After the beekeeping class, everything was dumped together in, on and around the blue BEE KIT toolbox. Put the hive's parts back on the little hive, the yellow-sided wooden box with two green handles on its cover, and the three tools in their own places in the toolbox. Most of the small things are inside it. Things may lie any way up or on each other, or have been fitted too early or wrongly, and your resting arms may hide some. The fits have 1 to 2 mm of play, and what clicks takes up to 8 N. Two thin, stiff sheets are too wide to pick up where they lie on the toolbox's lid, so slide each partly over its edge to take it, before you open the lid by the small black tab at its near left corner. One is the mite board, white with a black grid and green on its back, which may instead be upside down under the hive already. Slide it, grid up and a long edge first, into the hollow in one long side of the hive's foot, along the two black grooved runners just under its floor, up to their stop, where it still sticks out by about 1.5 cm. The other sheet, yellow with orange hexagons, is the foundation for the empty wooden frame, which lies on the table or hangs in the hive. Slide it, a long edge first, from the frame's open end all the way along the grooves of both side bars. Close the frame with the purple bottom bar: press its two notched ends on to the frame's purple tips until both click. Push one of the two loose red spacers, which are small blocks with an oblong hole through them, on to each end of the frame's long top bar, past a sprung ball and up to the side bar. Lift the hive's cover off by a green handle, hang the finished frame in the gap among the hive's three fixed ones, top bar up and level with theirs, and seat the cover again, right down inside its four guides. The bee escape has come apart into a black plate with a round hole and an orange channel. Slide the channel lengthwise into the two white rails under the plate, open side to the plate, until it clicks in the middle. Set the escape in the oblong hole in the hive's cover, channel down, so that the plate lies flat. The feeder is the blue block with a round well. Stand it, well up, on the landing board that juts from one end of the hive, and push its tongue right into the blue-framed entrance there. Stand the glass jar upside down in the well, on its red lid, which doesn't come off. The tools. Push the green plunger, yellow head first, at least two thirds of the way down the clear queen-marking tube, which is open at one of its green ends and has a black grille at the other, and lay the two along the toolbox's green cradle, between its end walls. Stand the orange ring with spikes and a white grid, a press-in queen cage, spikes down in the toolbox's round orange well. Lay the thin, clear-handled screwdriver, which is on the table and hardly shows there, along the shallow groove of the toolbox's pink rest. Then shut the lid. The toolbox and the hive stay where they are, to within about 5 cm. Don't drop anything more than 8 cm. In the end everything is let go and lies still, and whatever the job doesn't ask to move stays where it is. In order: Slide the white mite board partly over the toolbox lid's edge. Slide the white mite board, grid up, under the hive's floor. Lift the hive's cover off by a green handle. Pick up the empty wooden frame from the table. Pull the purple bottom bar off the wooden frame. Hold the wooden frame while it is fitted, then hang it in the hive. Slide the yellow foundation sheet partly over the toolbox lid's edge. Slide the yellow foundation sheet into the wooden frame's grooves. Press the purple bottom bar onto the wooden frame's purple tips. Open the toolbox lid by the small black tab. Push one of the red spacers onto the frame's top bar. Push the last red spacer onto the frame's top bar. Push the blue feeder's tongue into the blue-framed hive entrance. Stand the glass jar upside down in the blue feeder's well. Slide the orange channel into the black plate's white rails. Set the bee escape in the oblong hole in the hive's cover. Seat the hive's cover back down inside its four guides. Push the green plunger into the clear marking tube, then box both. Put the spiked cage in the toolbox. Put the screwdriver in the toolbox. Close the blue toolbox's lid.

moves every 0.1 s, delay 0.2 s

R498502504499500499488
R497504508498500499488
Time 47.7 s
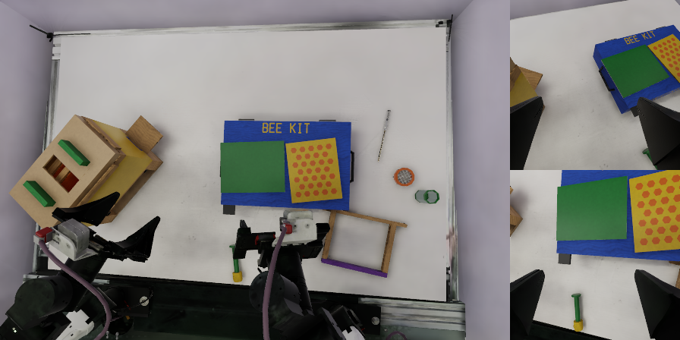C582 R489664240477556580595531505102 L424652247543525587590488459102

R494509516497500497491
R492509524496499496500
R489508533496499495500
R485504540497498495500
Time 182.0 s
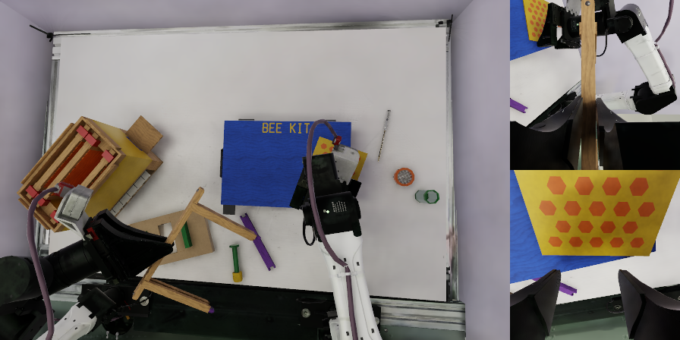C582 R514696246504599515594502466065 L451630233586526544540413472014

R505489495
R504493496
R503498499
hold
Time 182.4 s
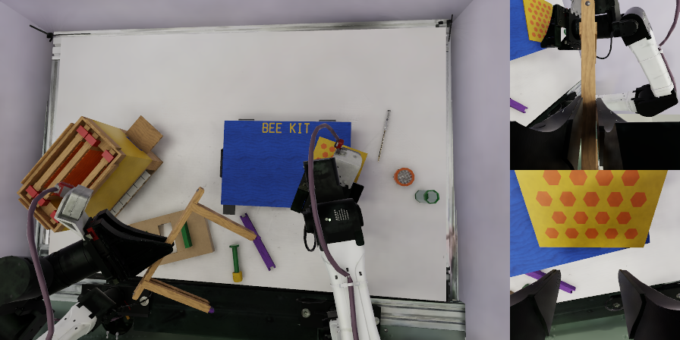C582 R515693245505598517594502466065 L451630233586526544540413472014

hold
R500500502
R499500502
R499500502
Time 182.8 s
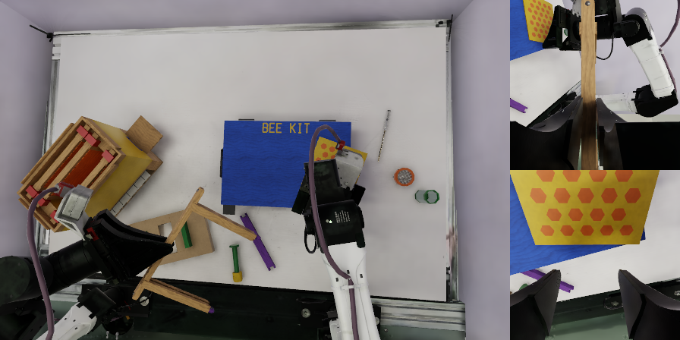C582 R516693244506598516594500465065 L451630233586526544540413472014

R499500502
R499500502
R499500502
R499500502
R499500502
R499503502
R499506502
R499510503
R499514503
R499518501
R500520499
R500519499
R500517500
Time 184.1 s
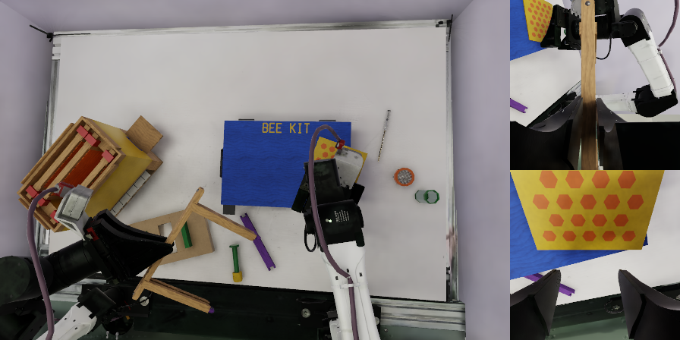C582 R516695245506598518594501465065 L451630233586526544540413472014

R499516501
R500515500
R501513503
R502511506
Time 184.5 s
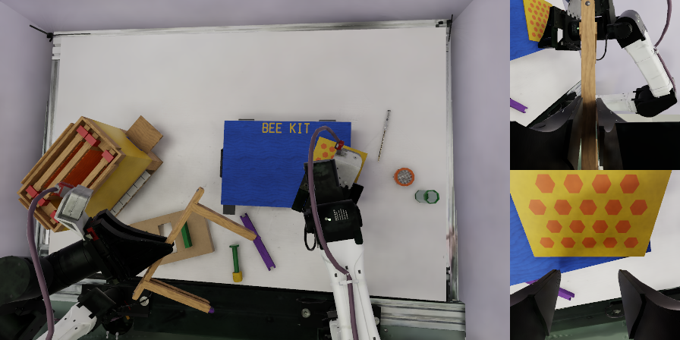C582 R516697245506598518594501465065 L451630233586526544540413472014

R504510513
R504507519
R504503526
R503501528
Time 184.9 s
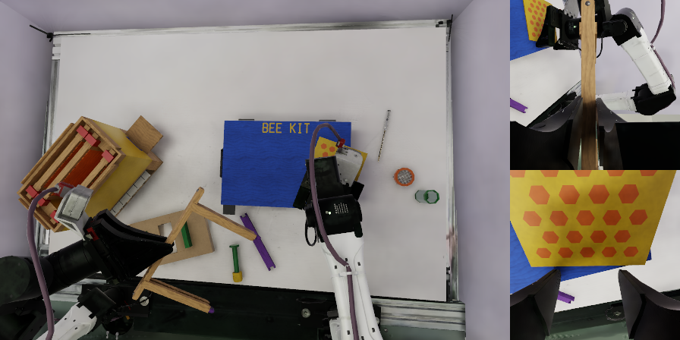C582 R517700247506599516593500464065 L451630233586526544540413472014

R504502528
R504503528
R503503527
R503503526
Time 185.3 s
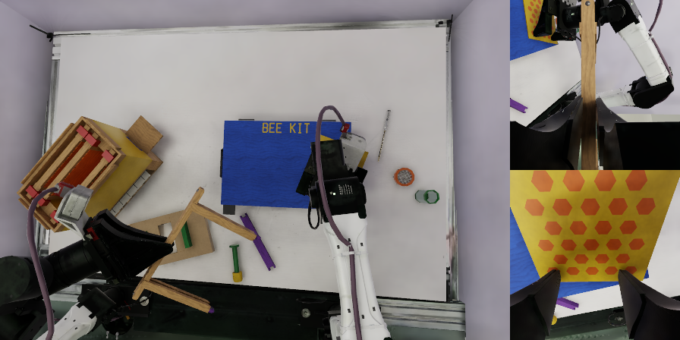C582 R518699255506598517593500463065 L451630233586526544540413472014

R503503523499497500500
R502504519498497500500
R502504514498497500500
R501504507498497500500
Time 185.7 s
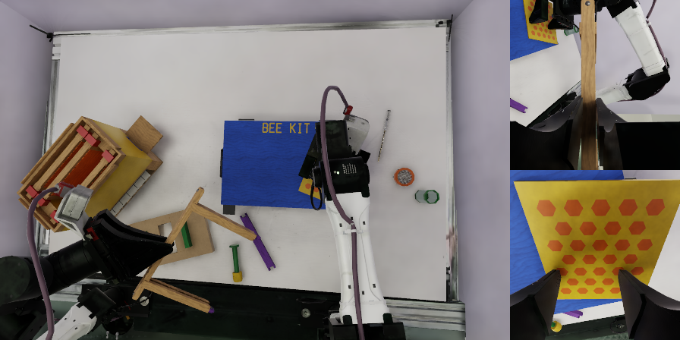C582 R520699264507598519593501463065 L451630233586526544540413472014

R501504505498498500500
R501504505497498500500
R501503507498498500500
R502504508498498500500
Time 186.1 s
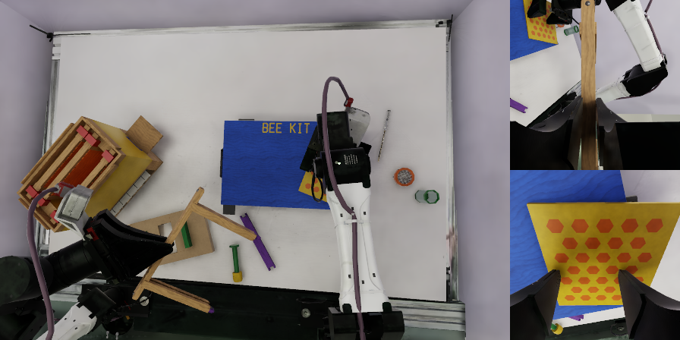C582 R520699267507598519593501463065 L451630233586526544540413472014

R502504506498498500500
R502504505497498500500
R501504502497498500500
R500504499497498500500
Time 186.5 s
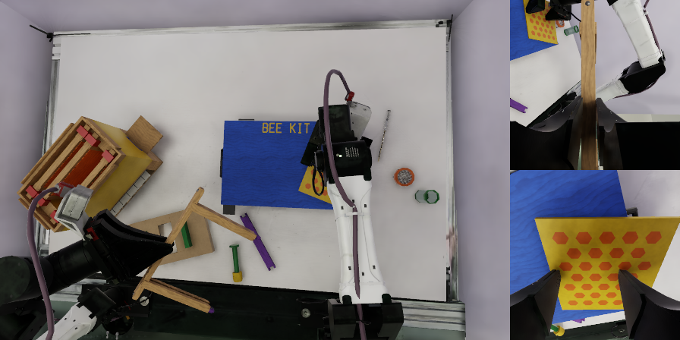C582 R521699270507598519593501463065 L451630233586526544540413472014

R500504497497498500500
R500504498498498501500
R500504498498498501500
R500503498
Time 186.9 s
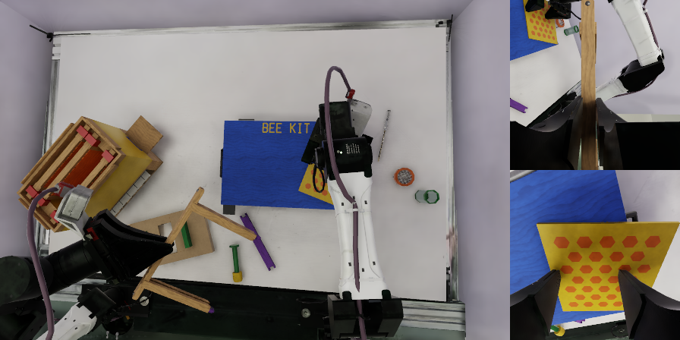C582 R521699271507598519593500463065 L451630233586526544540413472014

R500503499
R500503499
R500503499
R500503499
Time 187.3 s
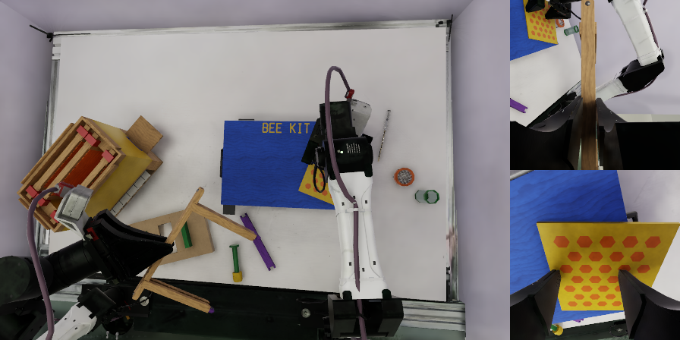C582 R521699271506598518594501465065 L451630233586526544540413472014

R500503499
R500503499
R500503499
R500503499
R500504499
R500505499
R500506499
R500507499
R500507499
R500507499
R500507502
R501507506
R501507510
R502506514
R503506518
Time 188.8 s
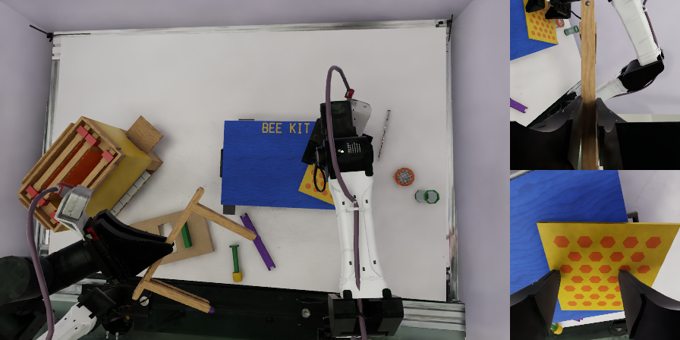C582 R521699271506598517594501465065 L451630233586526544540413472014

R503506522
R503505522504500499500
R504505525505500498500
R504505528507500498500
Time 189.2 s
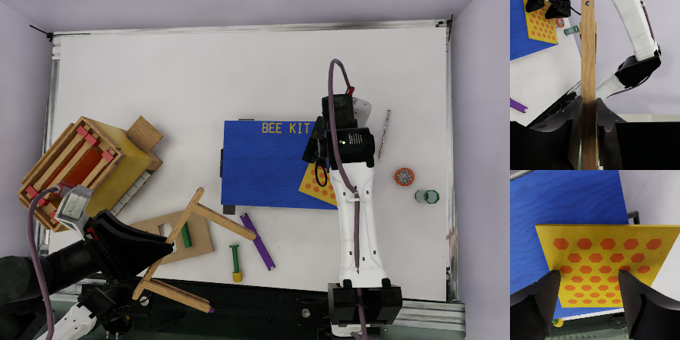C582 R521699271504599512594500465065 L451630233586526544540413472014

R505505530507500498500
R505505530508501498500
R505505531508501497500
R505505532509501497500
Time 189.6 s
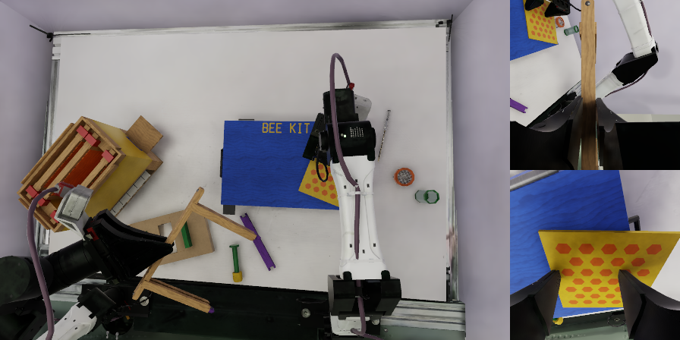C582 R521699273503599510594500466065 L451630233586526544540413472014

R505504530509501497500
R505505527509501497500
R505505525508501497500
R504505524508501497500
